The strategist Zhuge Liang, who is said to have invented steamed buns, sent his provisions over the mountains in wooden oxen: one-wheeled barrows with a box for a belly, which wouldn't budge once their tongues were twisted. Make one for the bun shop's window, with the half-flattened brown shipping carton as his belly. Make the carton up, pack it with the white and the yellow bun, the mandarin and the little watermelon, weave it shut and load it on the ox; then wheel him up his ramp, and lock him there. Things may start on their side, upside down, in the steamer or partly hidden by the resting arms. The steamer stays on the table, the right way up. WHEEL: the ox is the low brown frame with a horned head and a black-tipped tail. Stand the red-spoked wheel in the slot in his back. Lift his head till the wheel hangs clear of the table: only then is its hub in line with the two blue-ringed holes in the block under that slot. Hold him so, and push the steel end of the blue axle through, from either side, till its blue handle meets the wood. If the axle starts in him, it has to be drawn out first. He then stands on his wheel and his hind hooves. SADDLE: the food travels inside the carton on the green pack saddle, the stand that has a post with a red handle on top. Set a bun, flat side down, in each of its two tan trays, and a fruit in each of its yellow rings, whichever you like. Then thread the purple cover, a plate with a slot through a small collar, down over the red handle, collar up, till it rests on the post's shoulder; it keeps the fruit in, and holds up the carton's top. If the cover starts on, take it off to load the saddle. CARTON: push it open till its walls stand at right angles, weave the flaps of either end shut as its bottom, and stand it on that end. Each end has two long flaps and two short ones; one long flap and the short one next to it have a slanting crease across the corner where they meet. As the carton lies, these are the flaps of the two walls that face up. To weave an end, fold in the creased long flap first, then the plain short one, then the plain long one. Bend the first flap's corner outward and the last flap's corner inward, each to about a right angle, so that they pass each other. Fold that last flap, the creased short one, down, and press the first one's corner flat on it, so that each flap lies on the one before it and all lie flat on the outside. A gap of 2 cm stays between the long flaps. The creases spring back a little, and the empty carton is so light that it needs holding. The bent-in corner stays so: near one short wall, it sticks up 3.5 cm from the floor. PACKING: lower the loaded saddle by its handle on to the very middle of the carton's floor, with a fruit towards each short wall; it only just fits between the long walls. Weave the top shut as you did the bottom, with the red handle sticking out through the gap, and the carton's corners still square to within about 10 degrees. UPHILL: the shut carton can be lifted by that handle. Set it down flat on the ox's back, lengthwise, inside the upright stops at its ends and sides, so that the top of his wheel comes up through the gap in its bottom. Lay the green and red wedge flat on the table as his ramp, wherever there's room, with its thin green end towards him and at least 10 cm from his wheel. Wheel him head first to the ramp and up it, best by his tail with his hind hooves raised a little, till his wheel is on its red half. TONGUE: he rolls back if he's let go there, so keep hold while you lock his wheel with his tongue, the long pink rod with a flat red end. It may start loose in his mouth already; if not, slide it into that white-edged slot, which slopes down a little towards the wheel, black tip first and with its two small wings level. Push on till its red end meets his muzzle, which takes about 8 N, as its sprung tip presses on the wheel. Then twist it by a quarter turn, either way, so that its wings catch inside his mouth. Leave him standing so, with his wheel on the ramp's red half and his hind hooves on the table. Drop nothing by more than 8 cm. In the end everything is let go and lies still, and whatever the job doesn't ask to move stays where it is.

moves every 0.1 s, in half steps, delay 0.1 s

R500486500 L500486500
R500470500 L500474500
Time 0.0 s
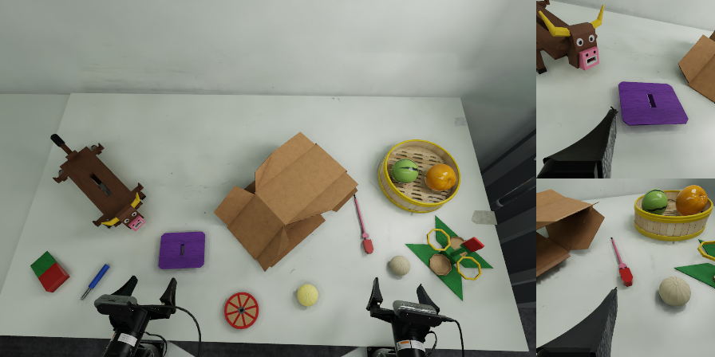C565 R575710276512540591599507484100 L427710279515541590598483492100

R500440500 L500444500
R500416500 L499422502
R499396502496500499500 L496410502498496499500
R501386503491500499500 L491410503494492498500
R502392508484498499500 L485428504491488496500
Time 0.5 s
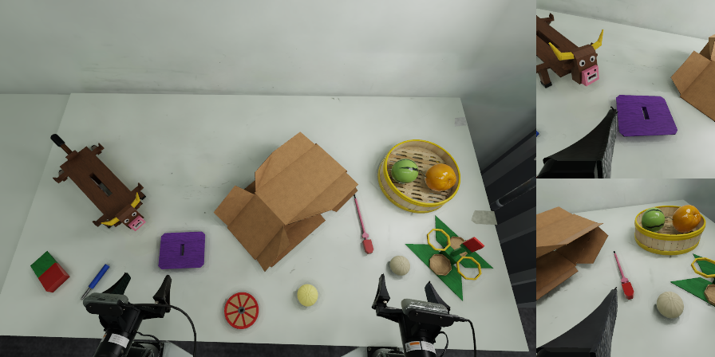C565 R575693276512540591598507484100 L427695279513540591598483494100

R503404514481498499500 L483446507489486495500
R504434512482498497500 L484468506491486496500
R504444512485500497500 L474466509487480494500
R505448513484500499500 L466458513484474491500
R505448518484500499500 L463452515482470487500
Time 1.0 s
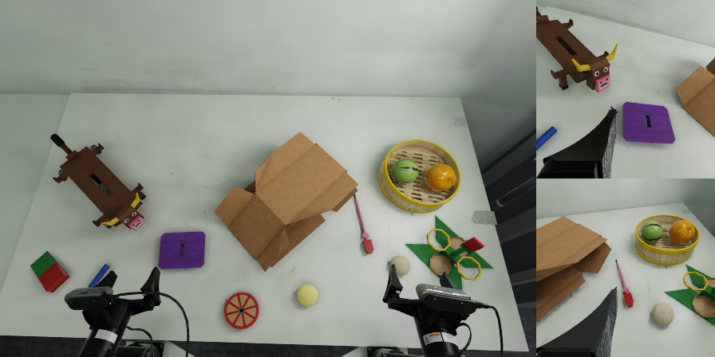C565 R575677278511549586599505485100 L423686280505547588597478507100

R502450521487498498500 L460452516484468489500
R503442527484496499500 L465462512487474491500
R503432531481496496500 L472472509488478492500
R502450526484496499500 L484484506493486495500
R502450528484498499500 L485486507494490498500
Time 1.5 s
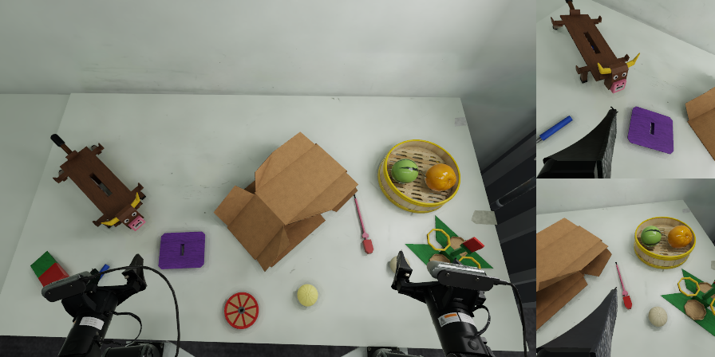C565 R575664283510557581599503486100 L416679282493555584593473525100

R503448534481496499500 L487486508494490498500
R504448537481496499500 L486482510493490495500
R503458531484496499500 L486480510493488495500
R502478518488498499500 L478474511491482492500
R502492508493498500500 L469470513490476490500
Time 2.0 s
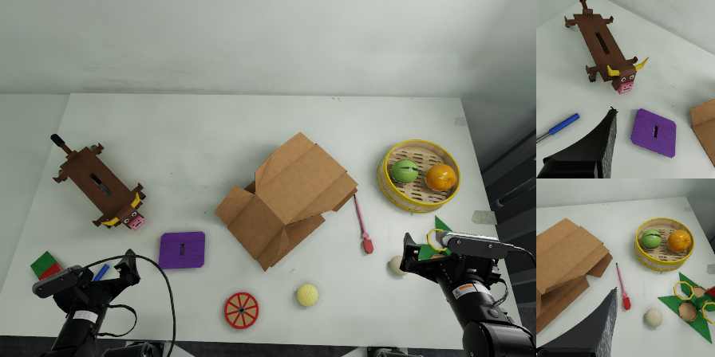C565 R576655289509565575599501487100 L413676284489558580590472533100

R499498504 L455464515488468489500
L447460517485464487500
R502498504 L460472512490474490500
R501498503 L463476508490476490500
R501498503 L467478509491478489500
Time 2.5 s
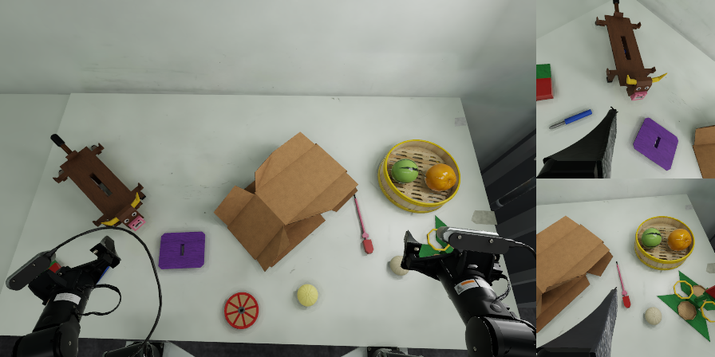C565 R576655289509566574599501487100 L405669286477565572579470553100

R501498506 L466476510491478489500
R501498506 L477484508494484491500
R501498503 L483488507496486492500
R501498503 L483488507496488492500
R501498503 L481488506495488494500
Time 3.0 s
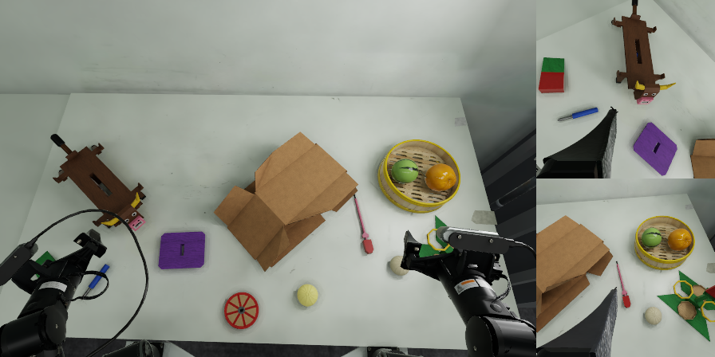C565 R576655289509566574599501487100 L400666287473570566570467563100

R501498503 L479488505496488495500
R501498503 L484490506496490495500
R501498503 L484490506496490495500
R501498503 L484490506496490495500
R501498503 L487492505498492496500
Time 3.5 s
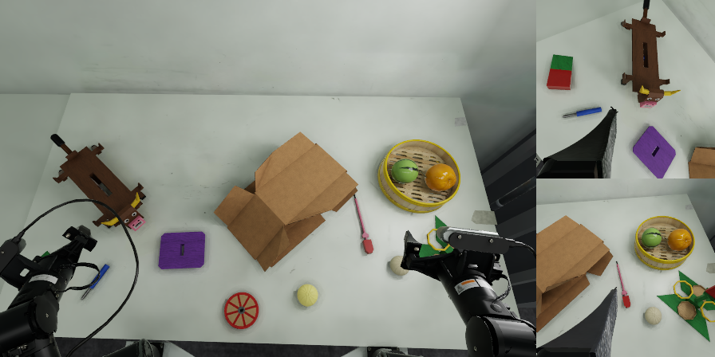C565 R576655289509566574599501487100 L396664287470572562565468569100

R501498503 L491494506498494496500
R501500503 L495498504
R501500503 L496498502
L498498503
L498498503
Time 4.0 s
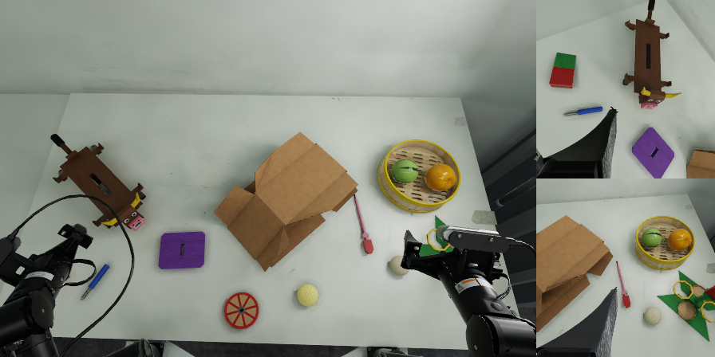C565 R576655289509567574599501488100 L396664287470573561563467571100

L497498505
L497498505
L498498503
L498496503
L497498505
L497498505
L498498503
L498498503
L498498506
L499498504
L499498504
L498498503
R491510499497496501500 L497498505
R482520497496492499500 L498498506
R465542491490484500500 L499498504
R451562486486478500500 L499498504
R446572480483474500468 L497498505
R443572477483472500468 L497498505
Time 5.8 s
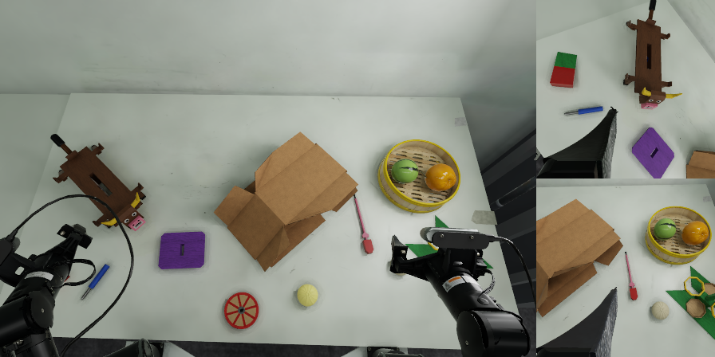C565 R569664289500573568600501500086 L395664287469573561562467571100

R452560479486476500482 L498498503
R450560480485474497500 L499498504
R447564478483472496500 L499498504
R455556481485476497500 L499498504
R455558481483476496500 L498498503
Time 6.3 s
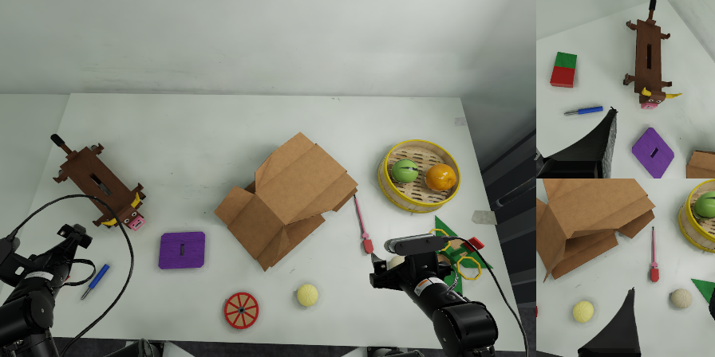C565 R558676284488581558598501520068 L395664287469573561562467571100

R454562483482474495500 L498498503
R459556486483478496500 L498496503
R456560486480476494500 L499496504
R451564486478474490500 L499498504
R460554487481478492500 L499498504
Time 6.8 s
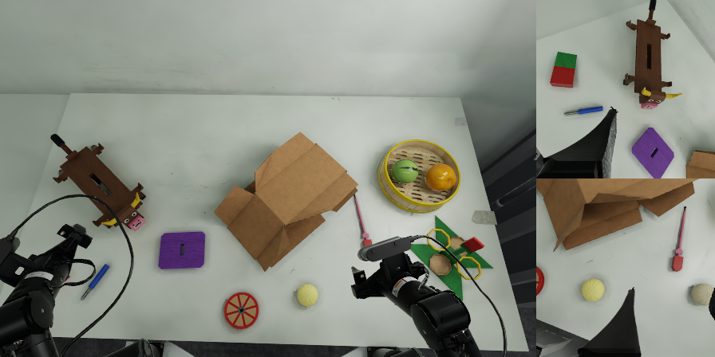C565 R549686281483588544593500536068 L395664287469573561562467571100

R459556486481478489500 L497498505
R455562484479476488500 L497498505
R463552487482480490500 L499498504
R464556485482480487500 L499498504
R458560483479478485500 L498498506
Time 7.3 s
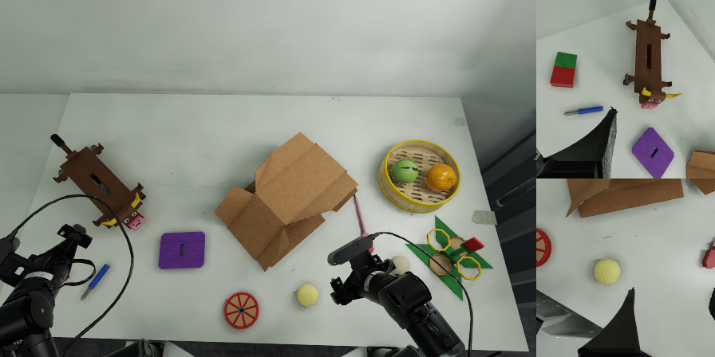C565 R541697279484595527587500550068 L395664287469573561562467571100

R466548486484482489500 L497498505
R464552485481482485500 L498498503
R458558483480478484500 L499498504
R463548487485482487500 L498498506
R461546490486482485500 L497498505
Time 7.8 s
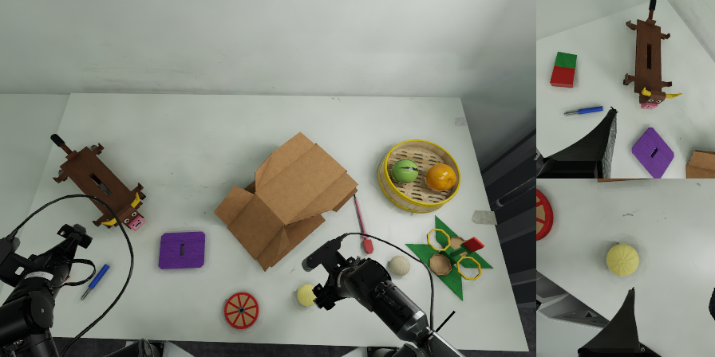C565 R533709275492599509578500563068 L395664287469573561562467571100

R458544490487482486500 L498498503
R459544489487482486500 L499498504
R465538491491486489500 L499498504
R471532492492488490500 L498498506
R476526496496490492500 L498498506
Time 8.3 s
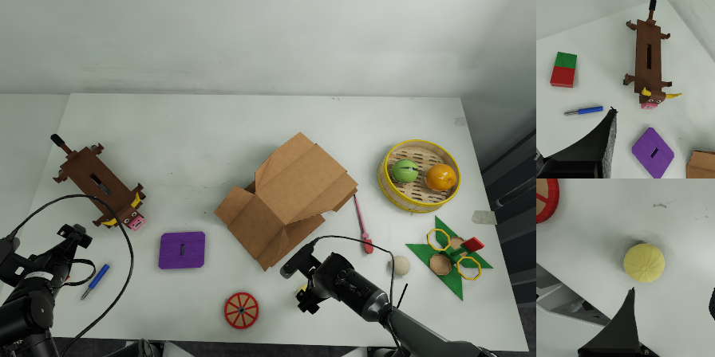C565 R526717273501600499570500571068 L395664287469573561562467571100

R481520496496492495500 L498498503
R483516496498494496500 L498498503
R490510498 L499498504
R490510498499496497500 L499498504
R487512498498496496500 L499498504
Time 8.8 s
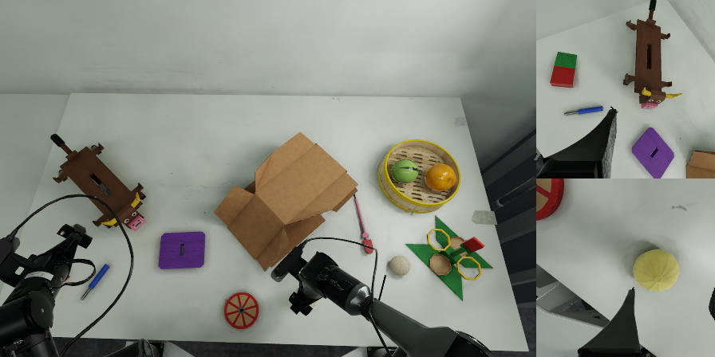C565 R523720272504600496567500574068 L395664287469573561562467571100

R485514497498496496500 L498498503
R488512496498496496500 L498498503
R492506497 L497498505
R495502497 L499498504
R497500498 L499498504
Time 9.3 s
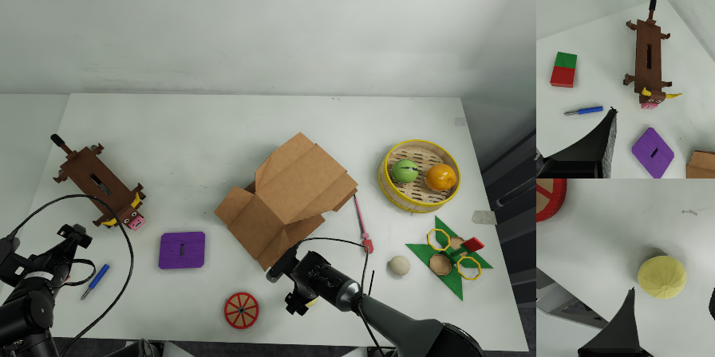C565 R522722272507600494566500575068 L395664287469573561562467571100

L499498504
L499498504
L497498505
L498498503
L499496504
L499496504
L498498503
hold
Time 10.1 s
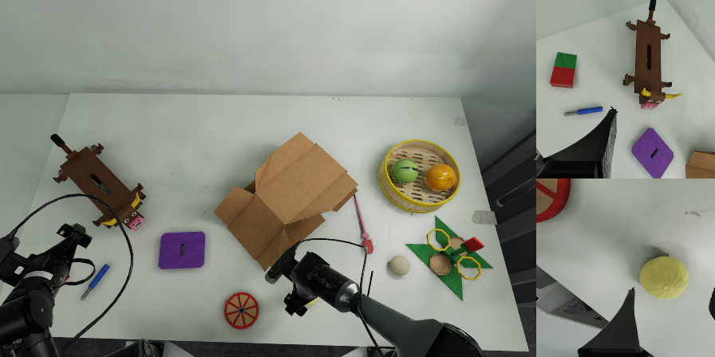C565 R521722271507600494565500576068 L395664288469573561562467571100

hold
hold
hold
hold
hold
hold
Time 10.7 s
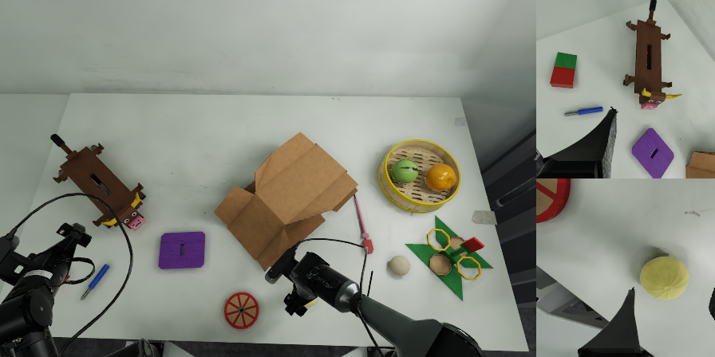C565 R521722271507600494565500576068 L395664288469573561562467571100

hold
R509506501
R514510500
R516526499
R513540499
R510548500
R508556498
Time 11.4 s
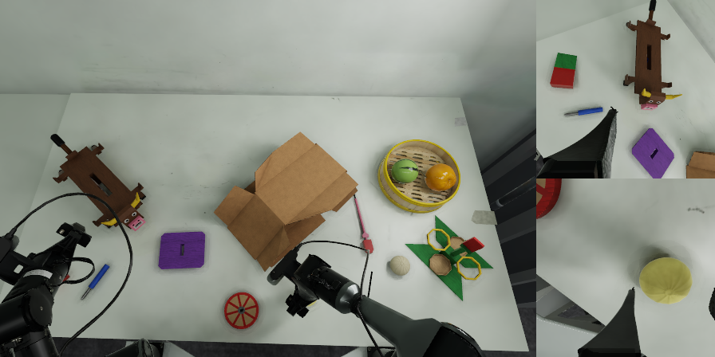C565 R522727271506600495566500575068 L395663288469573561562467571100

R508550498
R508544498
R507528500
R507516500
R508508498
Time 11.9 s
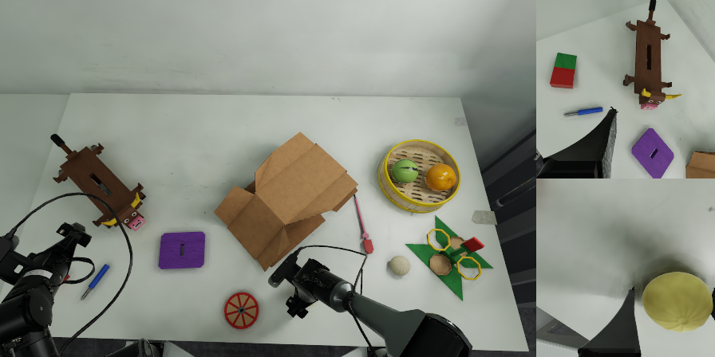C565 R522734271506600495566500575068 L395664288469573561562467571100

R508506498
R508506498498498499495
R508504498498498499495
R508504498498498499490
R508504498498498499490
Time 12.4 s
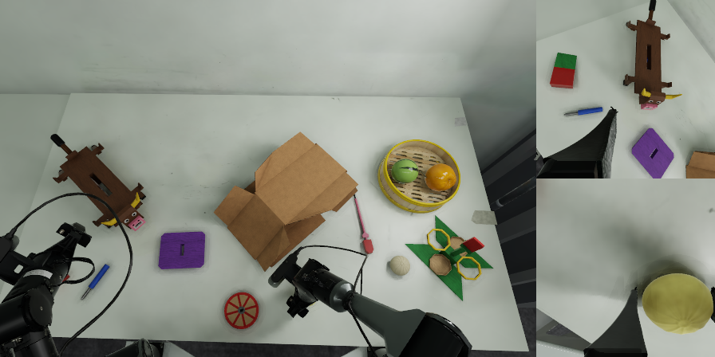C565 R522734271506600495565500576060 L395664288469573561562467571100

R508504498498498499490
R507504497498500499490
R507504497498500499490
R508504498498500499490
R508504498498500499490
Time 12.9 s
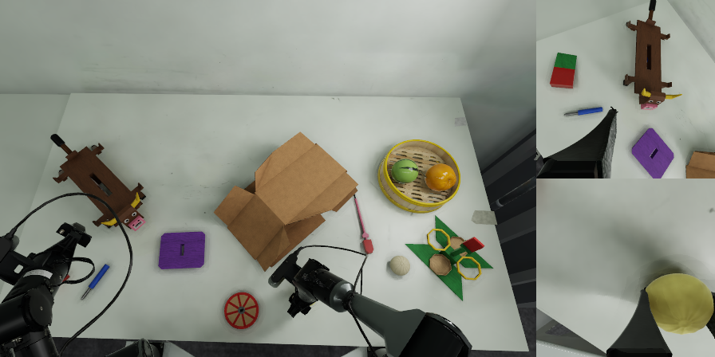C565 R523734271506600495565500576046 L395664288469573561562467571100

R507504497498500499495
R507504497498500499495
R508490498498500499495
R508476498498500499505
R507454497
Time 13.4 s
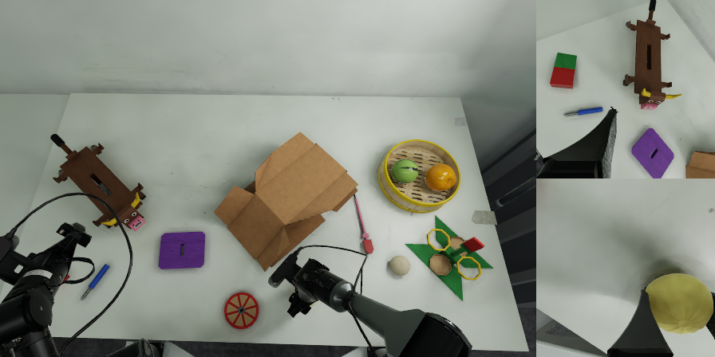C565 R523734271506600495565500576046 L395664288469573561562467571100

R506434499
R514438505500504500500
R523448506503508499500
R542460512506518499500
R557464520507524500500
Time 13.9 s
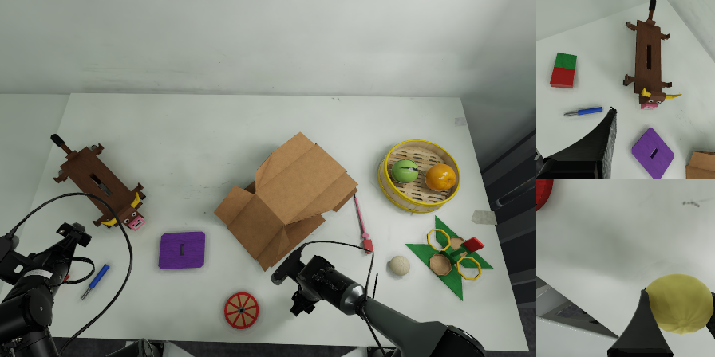C565 R525724272506600496568499574046 L395664288469573561562467571100

R573466524509532501500
R586470520509536501500
R575476515507530500500
R573476514506530499500
R577474515508532498500
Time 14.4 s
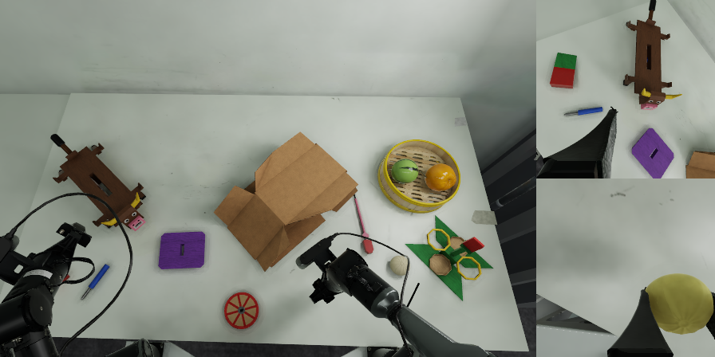C565 R539718278503600503582496557046 L395664288469573561562467571100

R573476514507530500500
R576474514507532500500
R579472516507534500500
R571476513507530500500
R573474514507528500500
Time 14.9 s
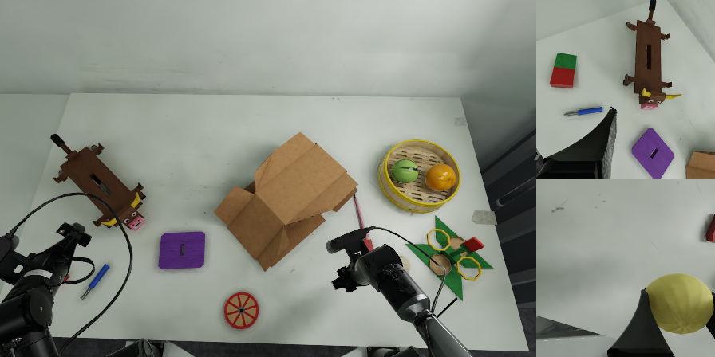C565 R553712282504600509593493535046 L395664288469573561562467571100

R576472516510530500500
R569472516509526501500
R570468519512528501500
R573464524512530501500
R566466521510526502500
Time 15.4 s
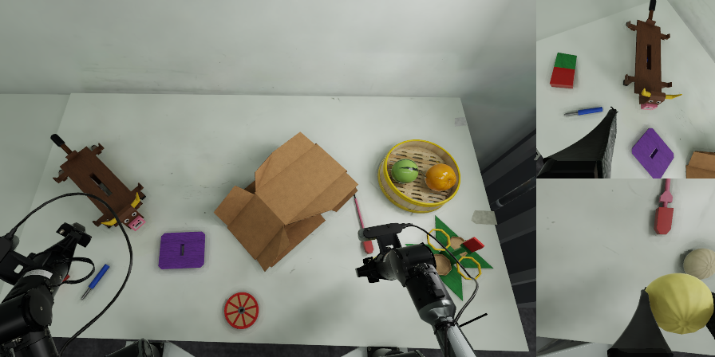C565 R568708286506599514599492513046 L395664288469573561562467571100

R568466521512528501500
R570464522512530501500
R564466520510528502500
R566466521512528504500
R570468522512530504500
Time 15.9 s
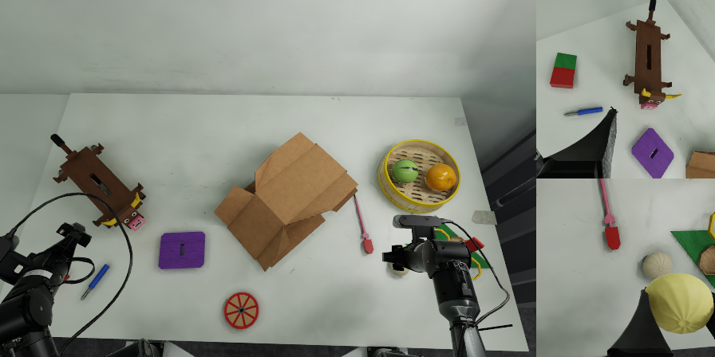C565 R583702290510598520599492491046 L395664288469573561562467571100

R561474521509526504500
R563472524509528504500
R569470526512530504500
R563472524512528504500
R565470526512530504500
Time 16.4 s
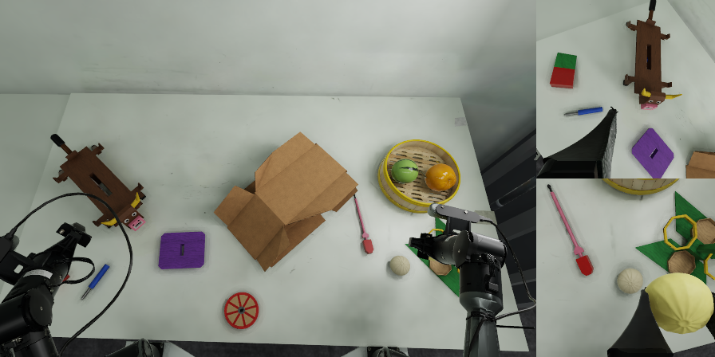C565 R597696294513596524595494470046 L395664288469573561562467571100

R570468529512532504500
R565470526512530504500
R568472525512532504500
R571472525514534505500
R565474523512530504500
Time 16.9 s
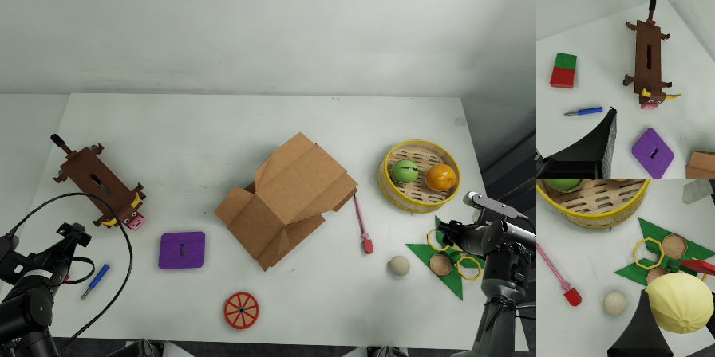C565 R610691299518595527587498450046 L395664288469573561562467571100

R568478525511532505500
R574484527510536507500
R561488521507530507500
R558506518503528509500
R556522517499528512500
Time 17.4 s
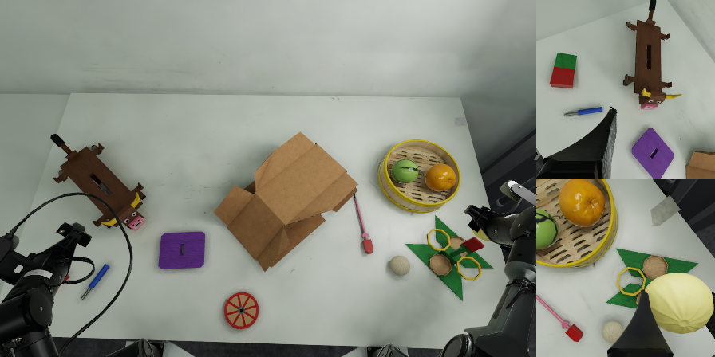C565 R624689304521594527574503433046 L395664288469573561562467571100

R549548514493526517500
R538566509486520520500
R523556506489512516500
R510560502486508517500
R506566502486504517500
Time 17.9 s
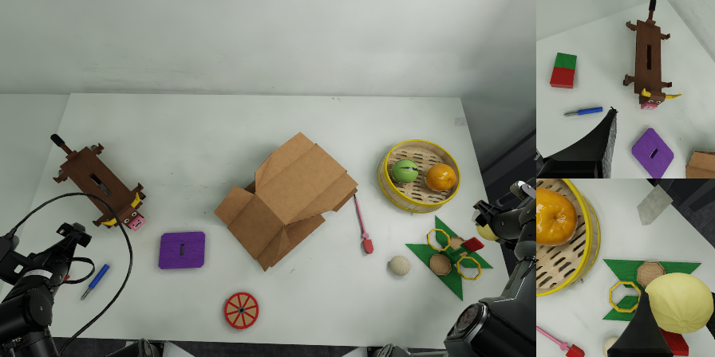C565 R631701306514598517565503424046 L395664288469573561562467571100

R503572499485504519500
R501554498488504514500
R501544498489502512500
R501536498490502510500
R501534498492502512500
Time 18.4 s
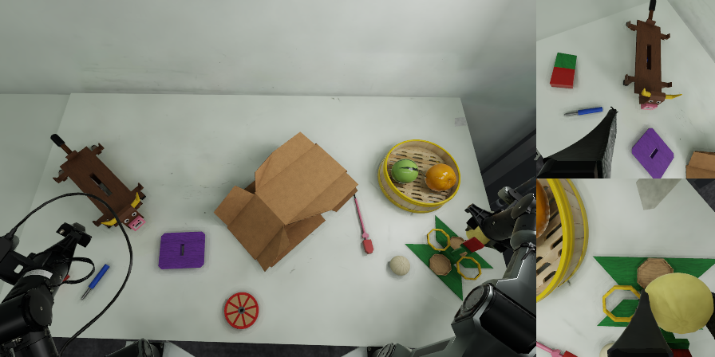C565 R631714306506600507565501424046 L395664288469573561562467571100

R501530498493502510500
R501524498494502508500
R500514500497502505500
R500510500497502505500
R501510498
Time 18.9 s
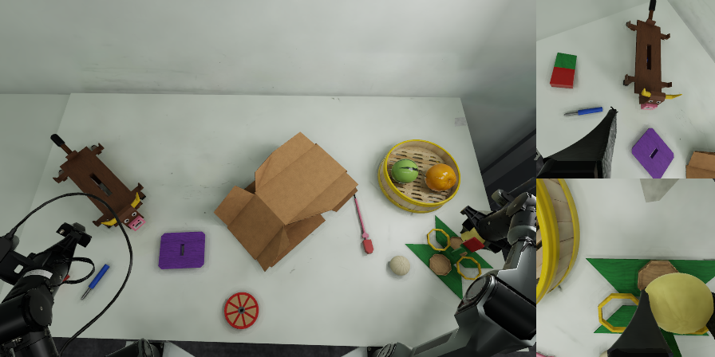C565 R632720306502600502564500423046 L395664288469573561562467571100

R500512500497502505500
R500514500497502505500
R500514500497502505500
R498506499
hold
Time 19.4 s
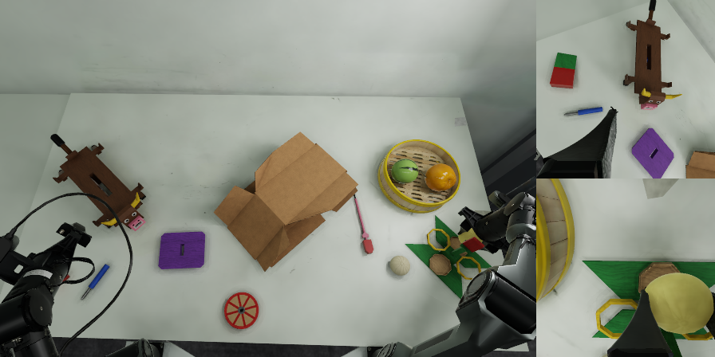C565 R631723306500600500564500423046 L395664288469573561562467571100

hold
R500496500
R500496500
hold
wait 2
R498508496499500504500
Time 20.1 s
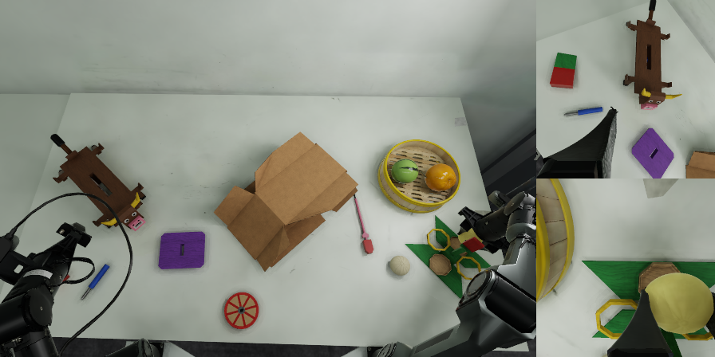C565 R632723306500600500564500423046 L395664288469573561562467571100

R496518492497500505500
R489534488493500507500
R484548484492500509500
R484550484492500509500
R487548486494500505500
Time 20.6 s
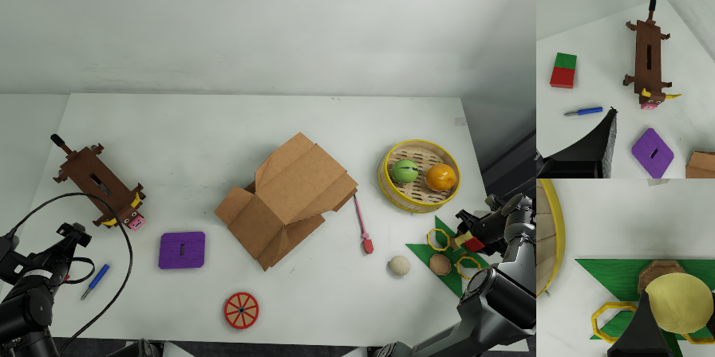C565 R630728304495600495564499423046 L395664288469573561562467571100

R493538493
R495532497
R495522497
R495516497
R495510497499498502514
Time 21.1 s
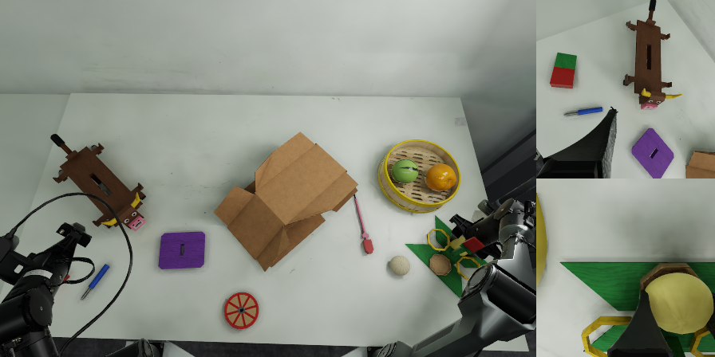C565 R629733303494600494564499423046 L395664288469573561562467571100

R495508497499500502511
R495508497499500502505
R493508495
R493508495
R493508495
R497494498502498501500
R500480500503498499500
R505452503505500496500
R509426508507500493500
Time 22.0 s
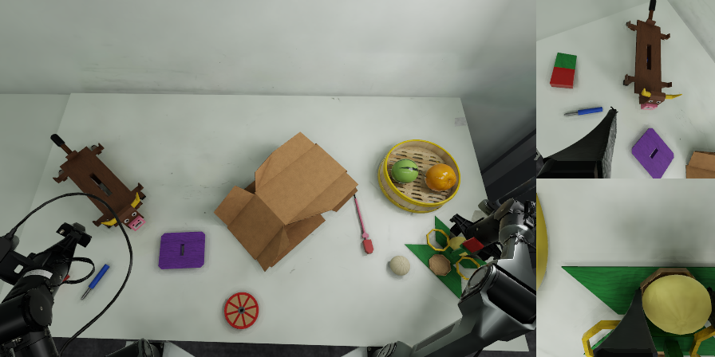C565 R629732303495600495563499423057 L395664288469573561562467571100

R517414514512500489500
R520416516517500485500
R512416508521500483500
R503414499523500482500
R486398485526500479511
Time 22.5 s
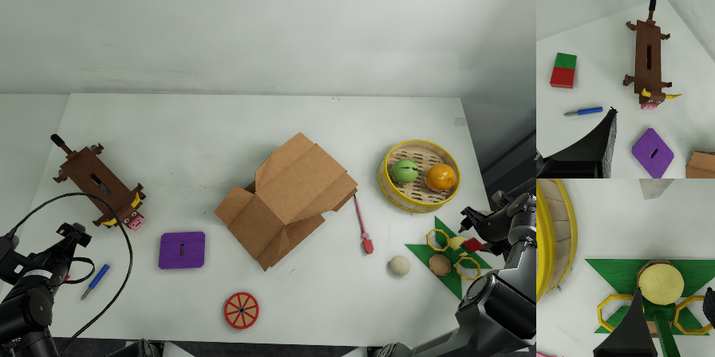C565 R631716305503600505563502423057 L395664288469573561562467571100

R474388475528500478511
R463380469529500476506
R460378467529500476500
R460396470525500478500
R459416474521500480500
